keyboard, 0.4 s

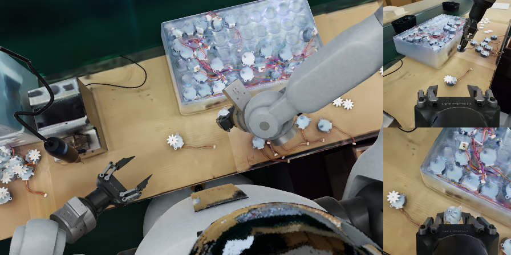R 90 947 224, -20 95 24, 76 0 65, 37. L -128 883 74, 58 57 58, 70 0 -71, 64. Camera 1014, 0 98 20, 100 0 0

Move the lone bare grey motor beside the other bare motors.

R> d13 s5 q16 x14 L> x1
